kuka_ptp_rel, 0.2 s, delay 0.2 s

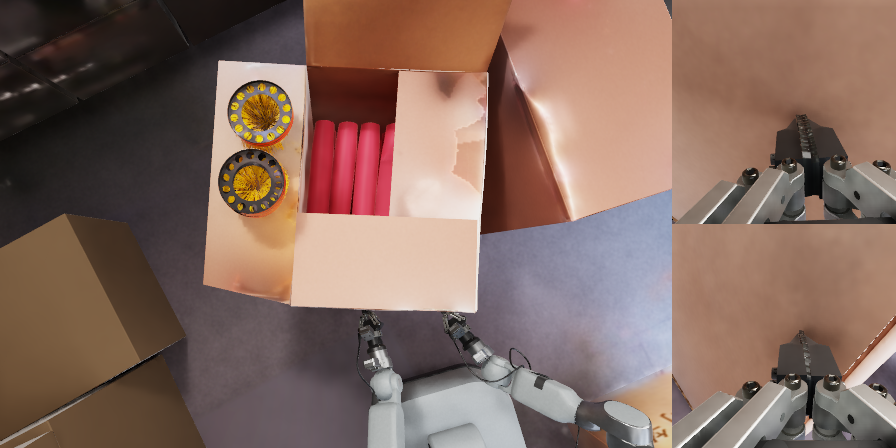R joints -46 65 -50 58 25 22 33, 464 -49 416, 86 34 -37, 46 -83 31, 0. L joints 59 -73 5 -55 -56 -27 -6, 538 210 425, 92 -1 -38, 16 -90 40, 0. Camera 723 268 1794, 8 -2 -100, -24 -97 0

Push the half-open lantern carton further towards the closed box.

R: PTP_REL {A1 -0.69, A2 0.39, A3 -0.80, A4 0.08, A5 -0.29, A6 0.09, A7 -0.68}
L: PTP_REL {A1 0.84, A2 0.36, A3 -0.15, A4 0.65, A5 -0.52, A6 0.35, A7 -0.53}
